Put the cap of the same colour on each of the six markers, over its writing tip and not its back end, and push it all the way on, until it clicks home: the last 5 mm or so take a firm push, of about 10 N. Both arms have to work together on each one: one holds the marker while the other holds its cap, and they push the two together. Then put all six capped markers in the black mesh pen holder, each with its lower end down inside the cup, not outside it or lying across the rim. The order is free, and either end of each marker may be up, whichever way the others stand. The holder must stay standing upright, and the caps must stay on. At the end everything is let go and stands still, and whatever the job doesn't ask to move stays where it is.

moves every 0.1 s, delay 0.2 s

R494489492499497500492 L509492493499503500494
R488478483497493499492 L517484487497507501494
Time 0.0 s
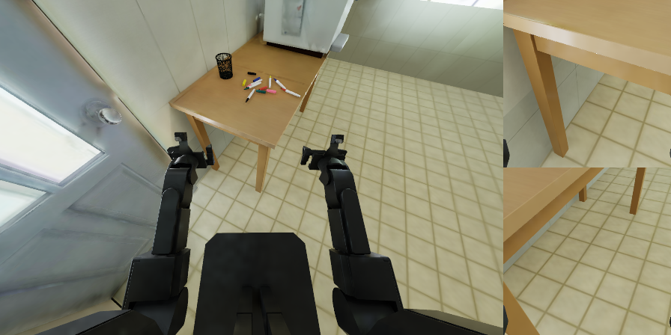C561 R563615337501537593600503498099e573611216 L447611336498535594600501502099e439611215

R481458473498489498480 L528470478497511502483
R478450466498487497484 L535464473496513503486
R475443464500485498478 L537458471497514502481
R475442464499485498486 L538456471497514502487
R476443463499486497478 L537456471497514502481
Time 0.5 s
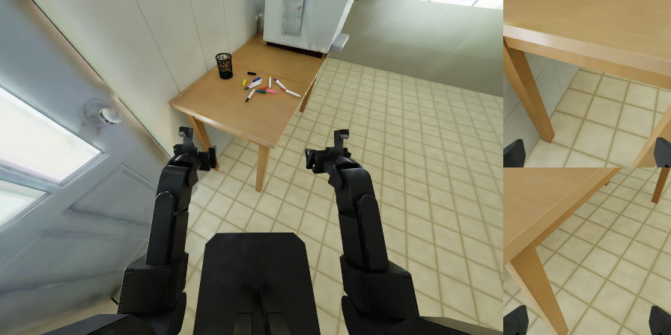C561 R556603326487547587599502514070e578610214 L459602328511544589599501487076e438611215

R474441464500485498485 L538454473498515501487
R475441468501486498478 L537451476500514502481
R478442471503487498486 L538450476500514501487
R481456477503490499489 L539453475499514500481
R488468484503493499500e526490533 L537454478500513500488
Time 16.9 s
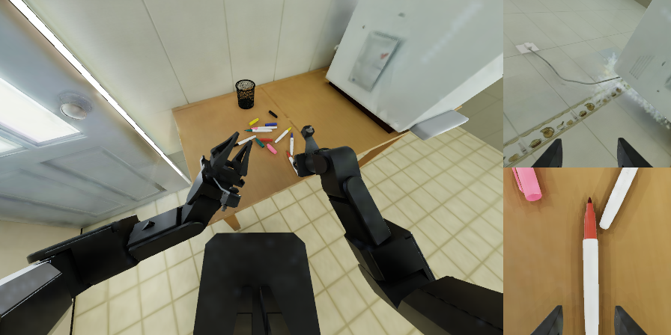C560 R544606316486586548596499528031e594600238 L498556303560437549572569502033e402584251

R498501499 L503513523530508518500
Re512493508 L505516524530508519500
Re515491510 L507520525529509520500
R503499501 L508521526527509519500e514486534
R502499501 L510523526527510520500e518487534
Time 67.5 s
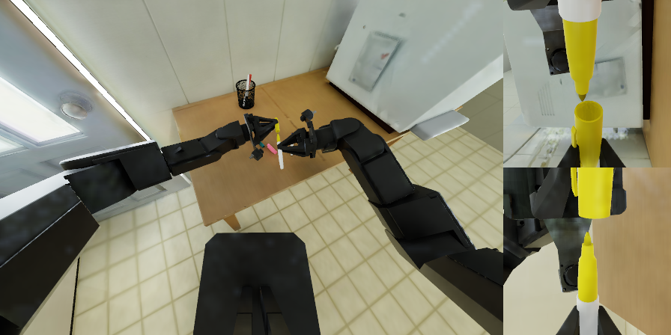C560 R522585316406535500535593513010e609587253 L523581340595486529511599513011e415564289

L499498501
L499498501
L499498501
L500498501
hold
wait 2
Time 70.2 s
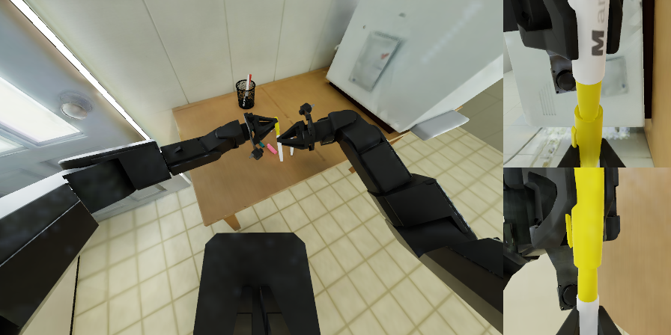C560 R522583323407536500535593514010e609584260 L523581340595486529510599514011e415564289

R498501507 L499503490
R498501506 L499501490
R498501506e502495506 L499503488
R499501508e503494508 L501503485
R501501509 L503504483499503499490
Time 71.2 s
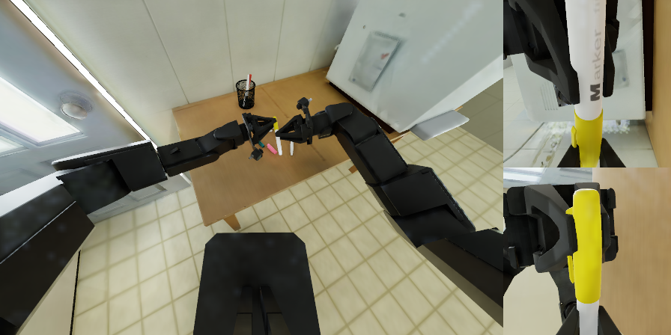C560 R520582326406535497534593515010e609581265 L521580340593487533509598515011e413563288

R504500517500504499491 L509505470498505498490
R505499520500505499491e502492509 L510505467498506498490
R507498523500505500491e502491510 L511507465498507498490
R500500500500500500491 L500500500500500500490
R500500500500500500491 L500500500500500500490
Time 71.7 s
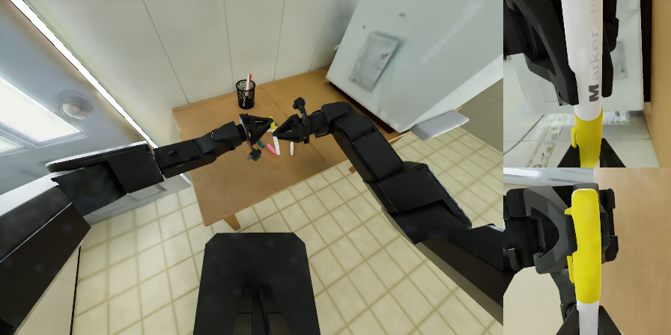C560 R518582327406534493533593515010e608580267 L518580340592487537507598517011e411563287

L501500497
L501502496
L501502496
R501501501500501500515 L502502496
R501501501500500500515 L502502496
R501501500500500500512 L501501497
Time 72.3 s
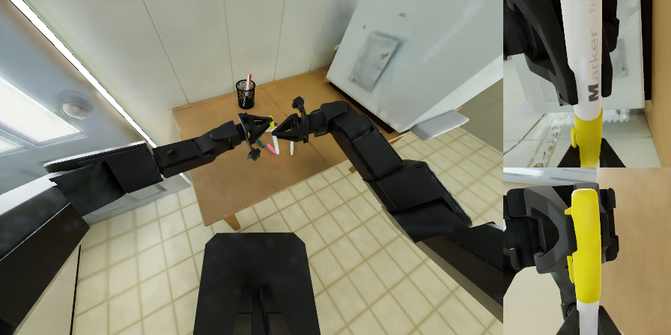C560 R518582327406534494533593515012e608580268 L518580341592487536507598517011e411563287

L501501497
R500499499 L501502498
R499499499 L500502499
R499499499 L500503499
R504497499 L500503499
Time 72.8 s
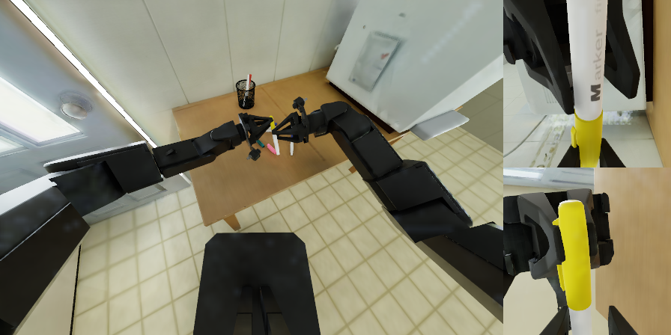C560 R518583328406534494533593514024e609579267 L519579340592487536507598517011e411563287

R509496500 L500502499
R515494500502501499500 L495495515506497505490
R517493499503501499500 L491488530513493511490
R517490507511501495500 L483475553521489517490
R517489516519503492500e515483503 L477464569527486520490
R513487528527504489500e511482509 L472462576529484521490
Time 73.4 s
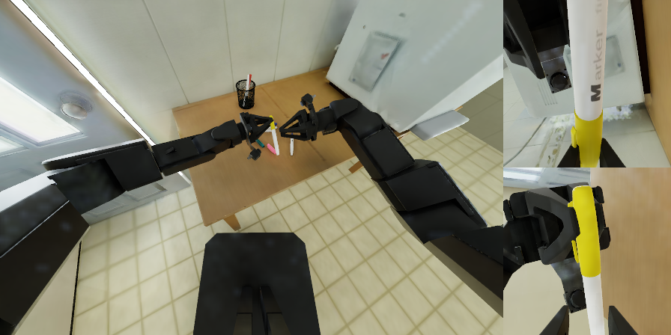C560 R526581329407538498537591520024e612576267 L518579346592495539492594532011e411558290

R510489532531504485500 L472466574528484521490
R504489534530504487500 L472466575527484521490
R505491534530505486500 L476466573527484521490
R508492536530506486500 L478464572527484521490
R509493536529505486500 L477465572527485521490
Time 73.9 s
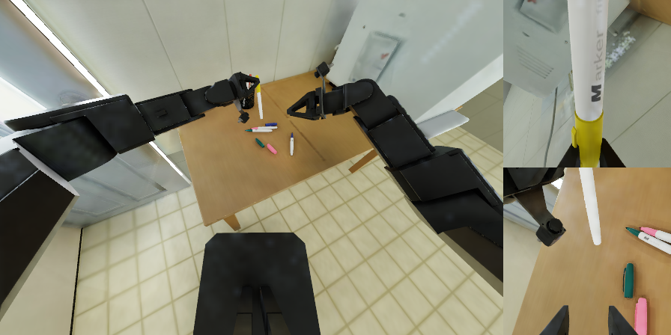C560 R531574346418549530557560557024e616570270 L506565377580503560451561562011e414542298

R509494535527505487500 L475472569525485520490e532477519
R508495534526505488500e495499508 L473481567523484519490e538482518
R506499525518504491500e494502505 L477502548516488512490
R501500516511503495500 L480518533510491508490
R496499508506501498500 L483535518504494505490
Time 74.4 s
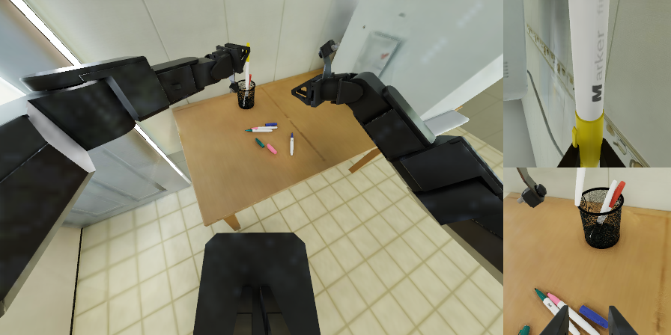C560 R538569365436541565573505568024e616566274 L498556408563496577423507564011e429533308

R494500502 L486547509500496502490
R493502500 L490549503499498502490
R493502500 L491542504498497502490
R493502500 L491521506500497501490
R495502500 L492511506501497502490
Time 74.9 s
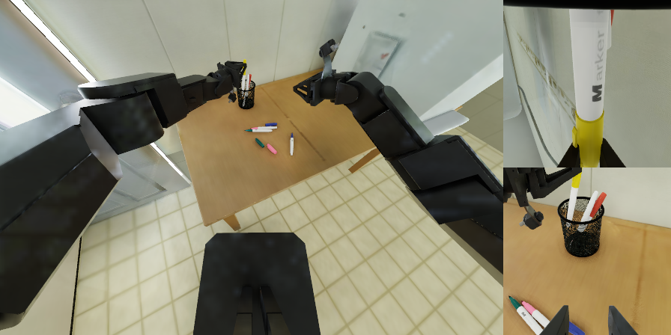C560 R538568367438538569574499567024e615567275 L495572411562495579421502562011e440538310

R498501500 L493506505500498502515
L495504503500499501515
L497501502500499501512
L498502502
L498501501
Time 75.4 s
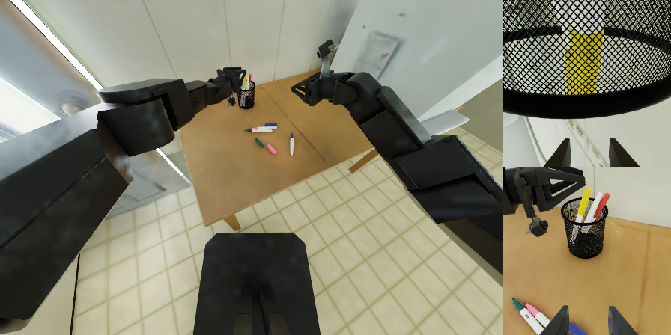C560 R537568367437538568574500568024e615567275 L493577412560495580420502560024e444541310

L498501501
hold
L496496497
L493492493
L493479480
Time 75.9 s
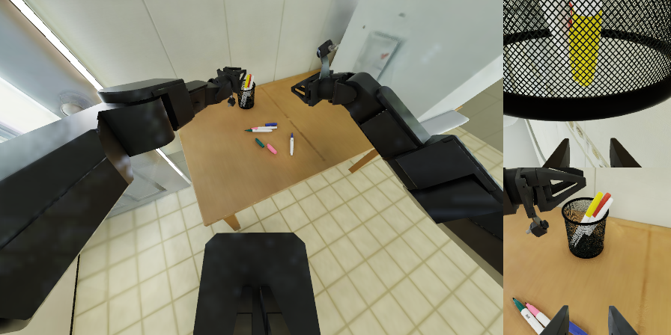C560 R537568367437538568574500568024e615567275 L492577413558496581419500558024e440540309

L488469475
L496460459501503497500
L505456448502504496500
L515455436502507495500
L515459433502506496500
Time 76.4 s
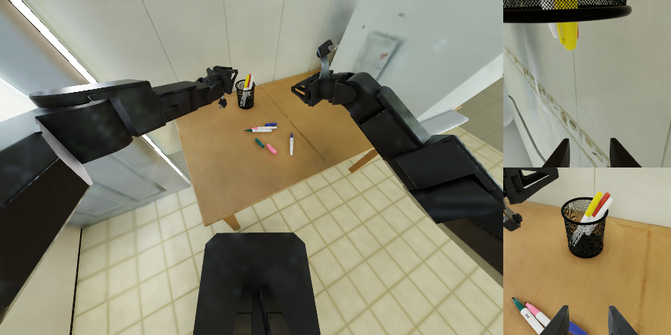C560 R537568367437538568574500568024e615567275 L485570400556499583417499556024e419538303

L513468447501505497500
L511477462501505497500
L506484481501503498500
L502489492
L497491499
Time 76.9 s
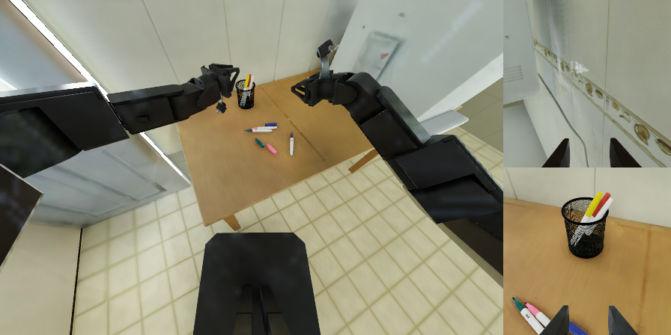C560 R537568367437538568574500568024e615567275 L489560379561497579421501561024e404535295

L497491499
L497491500
L497491500
L498494500
L499496500
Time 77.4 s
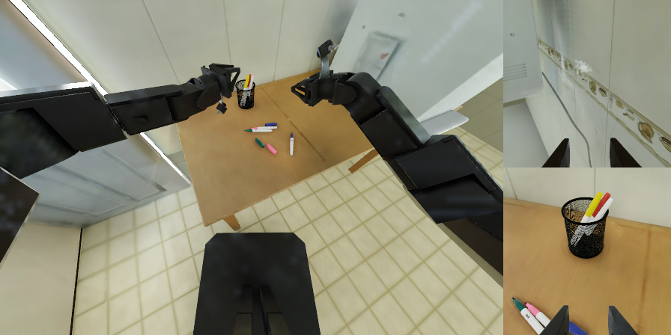C560 R537568367437538568574500568024e615567275 L489559379560497580420501560024e404534294

L500496500
L500497500
L500497500
L500498501
L500498501
hold
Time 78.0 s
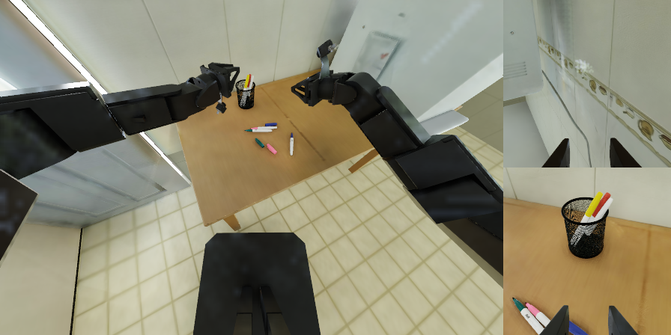C560 R537568367437538568574500568024e614567275 L489558378561497579421501561024e403534294

hold
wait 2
R500510500499495493508 L503506493492497500508
R499519500497489487508 L506511485484494501508
R504530505495486480505 L517513469477495500507
R510537507494484475500 L523515462471494499500
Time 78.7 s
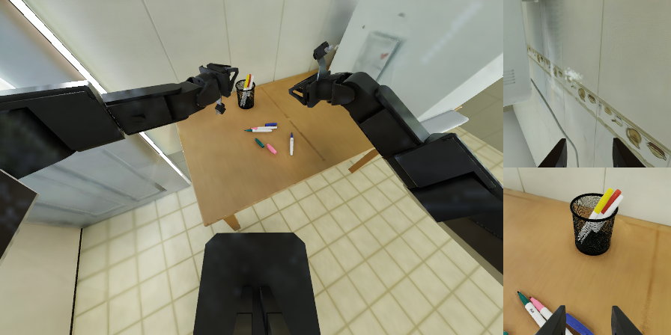C560 R534571366434544560566495575031e614563278 L487561378554508584416507554031e403534294

R513542509494483472500 L527513459470495499500
R512542509494483472500 L530511460470495499500
R507542508493483473500 L533511460471495498500
R502542506493481474500 L531512461471494498500
R503540507494483475500 L527514464470493499500
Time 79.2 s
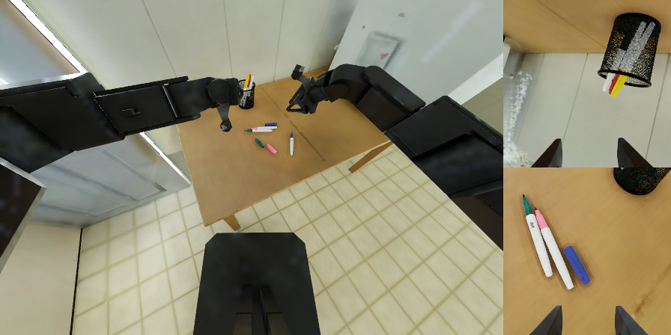C560 R536590366446578531527481594032e608550292 L493573360538558572408532522033e408534297

R505537507494485476500 L526514466470493499500
R504527504495489482500 L525514468470492499500
R503518505497494488500 L521518471469490500500
R505510503499497494500 L519523472467489500500
R505505502 L519528469466488500500
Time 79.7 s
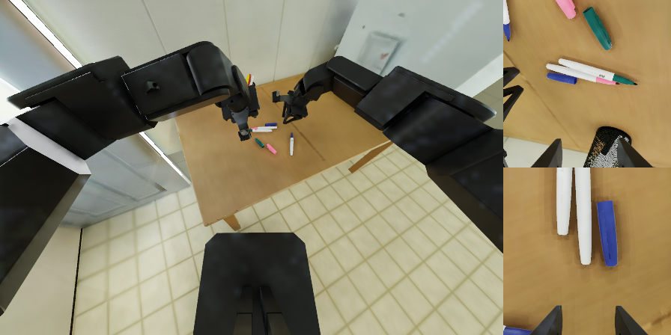C560 R536605368471595513493485599032e593542304 L502580341529590533407534487033e421536304

R504502501 L518531468465488501500
R503502501 L509525483469486505500e524483511
R503501500 L509520486470486505500
R503501500 L508525484472487506500
L508523485478491503500
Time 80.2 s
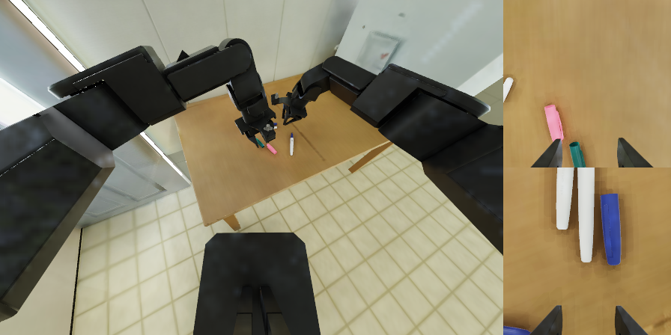C560 R536606368472595512493485599032e591541305 L511590322529593477413516454033e433534309

L503522492486494504500e515493505
L502515492491496502500e509493503
L497509501500500504500
L502501504
L502502503
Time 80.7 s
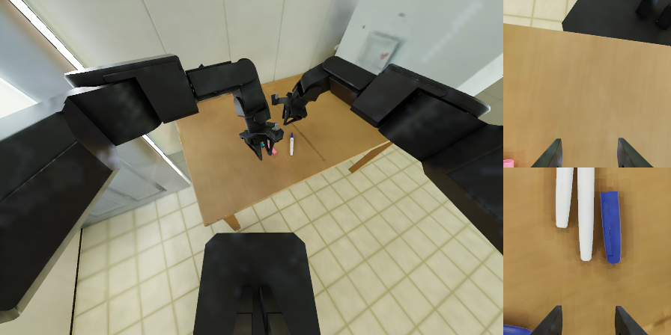C560 R537606368473595512493485599032e591541305 L513596316529586457417500444033e439533311

L502502502
L502502501
L502502500
L501501500
hold
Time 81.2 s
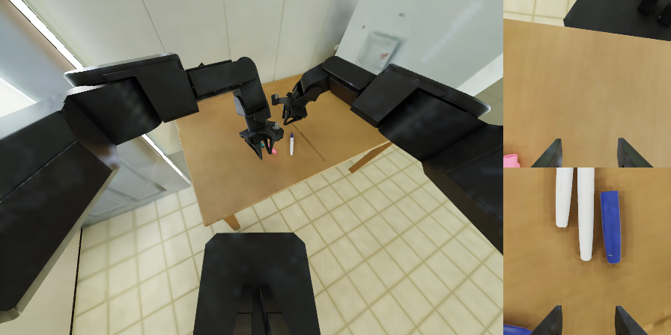C560 R537606368473595512493485599032e591541305 L513596316529586458417500444033e439533311

hold
hold
hold
R498508499499500499485
R496515498498500499485
R493519499498500499493
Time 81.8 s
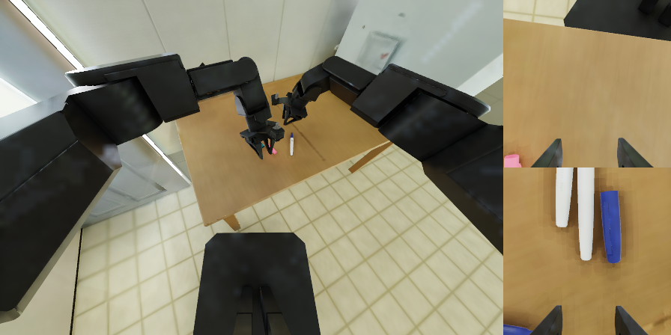C560 R537606368473596513493485599028e591541305 L514596316528586458417500444033e439533311

R491521499
R492520499499500501500
R495517501
R498511500
R496506499
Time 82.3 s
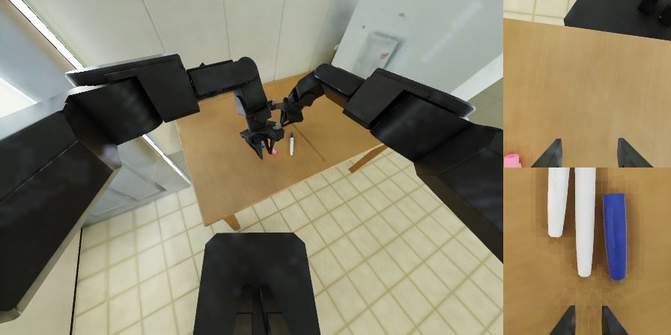C560 R536613370474596513492485598016e587542307 L514596316528586458417500444033e439533311

R496504498
R496503498
R496503498
R489504496499500502500
R483505495499499502500
R478504494499499502500
R475501496
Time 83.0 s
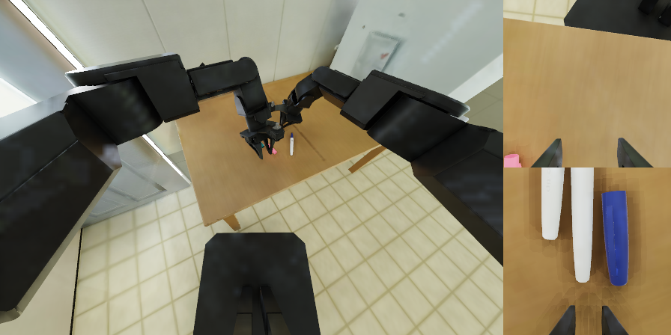C560 R534615369474596512492485599016e585543307 L514596316528586458417500444033e439533311

R474500496
R472500496499499503500
R473500496
R474501496
R482504498499501500500
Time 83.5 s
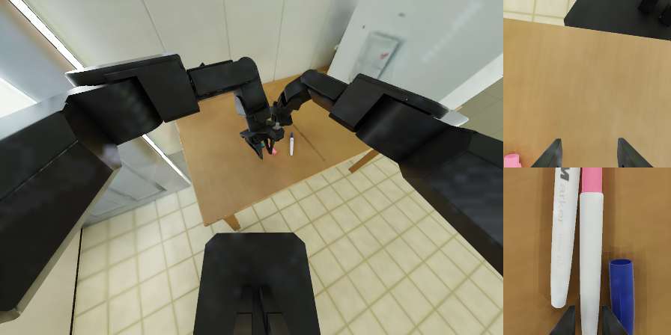C560 R523615368474596512491485599016e580544308 L514596316528586458417500444033e439533311

R487505500
R491505501
R491504501
R492504499
R493504499
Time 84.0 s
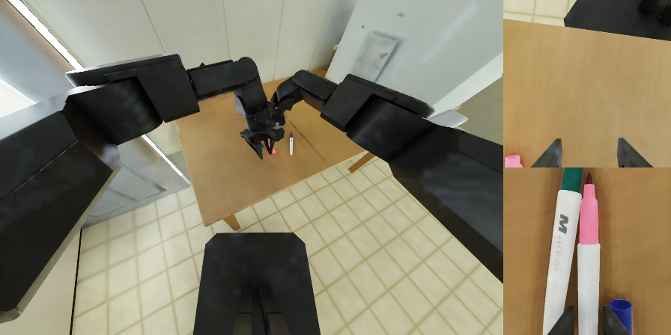C560 R519616368474596511492486599017e575545309 L514596316528586458417500444033e439533311

R494504497
R495504497
R495504497
R495504497500500500489
R495504497500500500489
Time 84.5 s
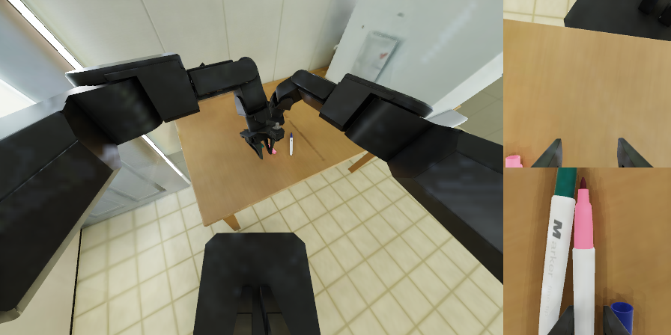C560 R518615369474596512493486599017e575545309 L514596316528586458417500444033e439533311

R495504496
R496504496
R496504496
R496504496
R497504496
R497504496
R497504496
R497504496
R497504496
R498504496
R498504496
R499496495
R501488494
R506479487499502507491 Le503485503
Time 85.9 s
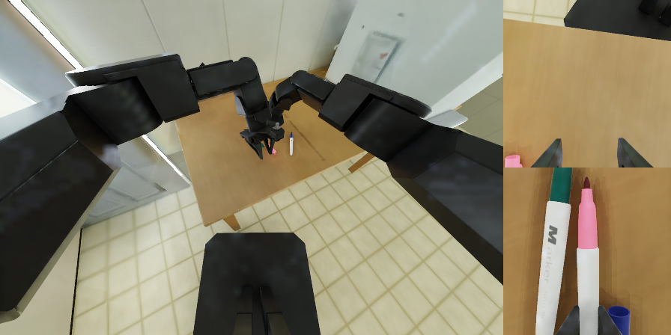C560 R517616368475596513493485599010e577546308 L514596316528586458417500444033e439532311

R514470483499505512490 Le504481503
R523472468497509520491 L483504512502502503500
R520476454495513526491 L479506520
R521480440494515526491 L473510525497498497500e494481501
R519478435494517525491 L457520536498498499500e497470502
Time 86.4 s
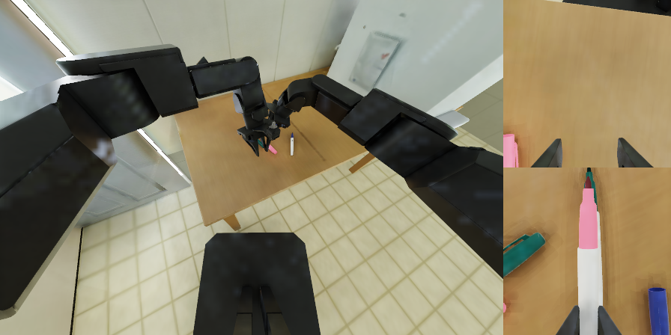C560 R520607356455589509507494600010e593554298 L510597321526588460416500446033e440528312

R517473433495517522491 L441520545500498505500
R517472431494517520491e546522423 L446513547500496503500
R516471434495515516491e538512428 L459512535501498502500
R515473437495514512491 L470508524501498502500
R512476454497509507491 L505501512
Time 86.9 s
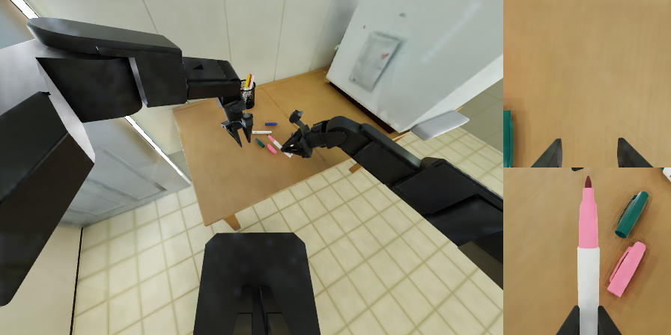C560 R530601321427566519543523587010e621569263 L492606338529586458417500445033e443521313

R508480468500503504491 L531499506
R505486488 L564498500
R505491498 L580497498499502498500
R504495502 L562502498
R504494503 L540504499
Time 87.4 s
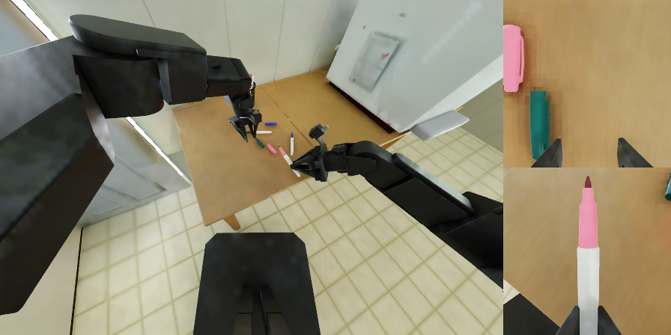C560 R533595307424561523549530582010e629569246 L510605342527588460417500444033e456522314

R504494503 L510504503
R504494503 L497503505
R503496503 L494503502
R502496502 L495503500
R501498501 L496503500
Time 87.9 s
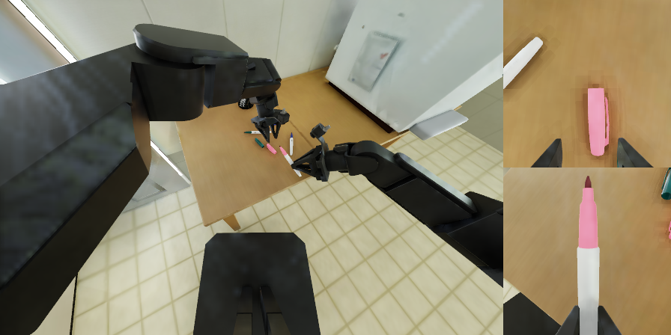C560 R534595307425561523549530582010e630569246 L522605342528587460417501444033e471523313

L496503499
L495503500
L496502501
L497502501
hold
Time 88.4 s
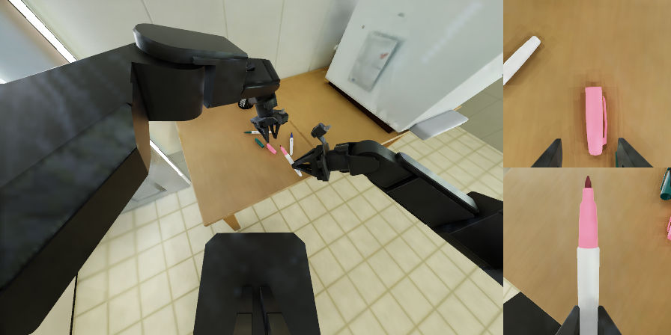C560 R534595307424561523549530582010e630569246 L521606341528587459417500444033e471523313

hold
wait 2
L501509497499499499500
L503517494498499498500
L505519491498499498500
L506515493
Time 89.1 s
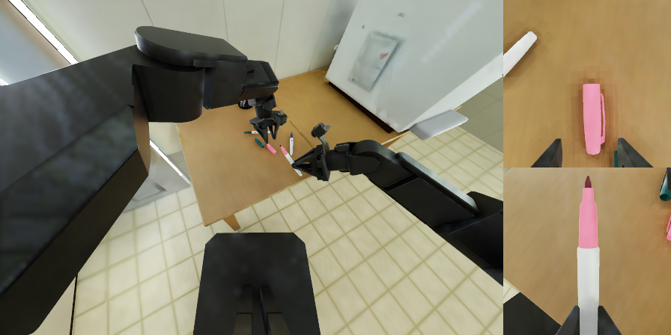C560 R534594307424561523549529582010e630569246 L520609341529586458417501444033e471525313

L506509495
L506507497
L505506497
L504506497500501500500
L503506497
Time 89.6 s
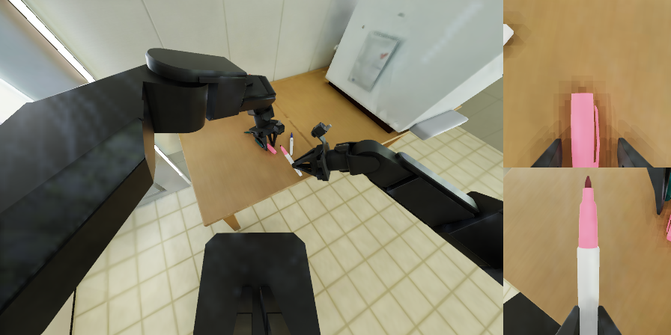C560 R534594307424561523549529582010e630569246 L520615339530586458418501443034e471530312

L505505496
L505505496
L504505496
L504505496
L504505496500501500473
L504505496500501500473
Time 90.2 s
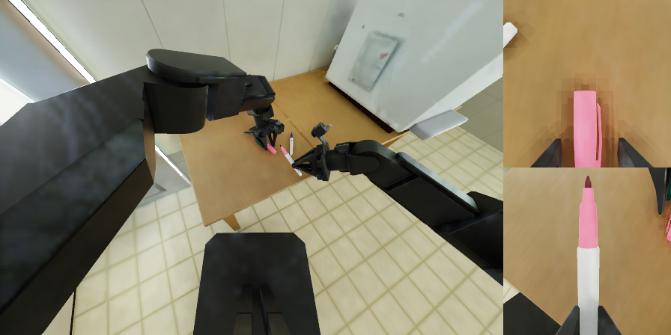C560 R534594307424561523549529582010e630569246 L520615339530585458418501443034e471530312

L505505496500501500486
L504505495
L504505495
L504505495
L504505495
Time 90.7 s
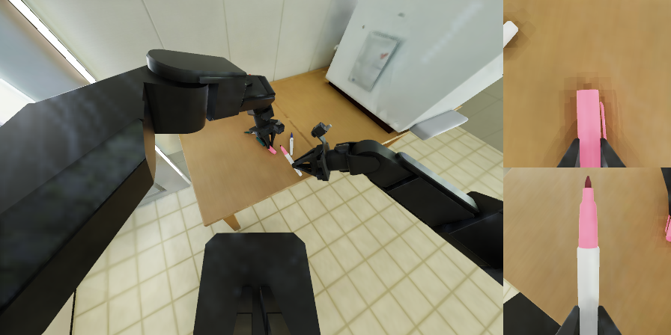C560 R534594307424561523549529582010e630569246 L520615340530586458418501443012e470530312

L504505495
L504505495
L504505495
L504504495
L504505495
L504504495
L504505495
L502496498
L500488500
L497473503508502498490
L496460505515503495490
R502502512 L493446502523504489490
R505505525 L497442499532505487490
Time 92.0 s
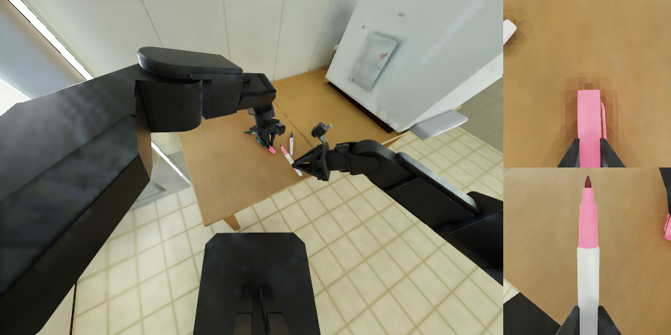C560 R534594307424561524549529582010e630568247 L518611340530589467418506443011e460529312

R504506533 L505439486533509483490
R500507531497502500491 L506443481534510484490
R494504518 L503451476533510486490
R493502510 L502452478533509487490
R494503502 L505462478525508490490
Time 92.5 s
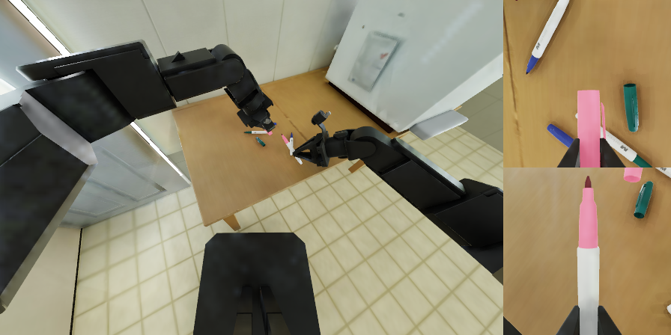C560 R536593319425561525550528582010e628568252 L514587343548585523423553465011e426530307

R495504500 L508475477518506493490
R496505499 L510488482510504496490
R496505499 L511496483502504497490
R496505499 L506496493
R496505499 L505494495
